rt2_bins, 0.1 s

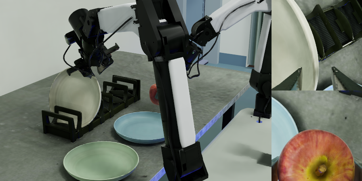R 290 -98 92, 51 16 -84, 31 -95 0, 67. L 422 80 183, 40 -50 -77, -45 -84 31, 29. Camera -297 998 573, 49 -79 -36, -85 -53 0

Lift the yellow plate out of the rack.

0 125 149 128 127 128 129 178 130 126 125 128 128 128 168
